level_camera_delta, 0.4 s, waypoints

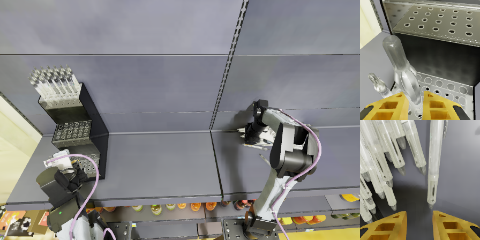R 363 759 483, 3 99 14, -19 15 -97, 20. L -396 648 289, -41 42 81, 89 1 45, 10. Camera 805, 2 78 62, 100 -3 0

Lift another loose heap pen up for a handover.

R505517495495504501506 L500500500500500500490
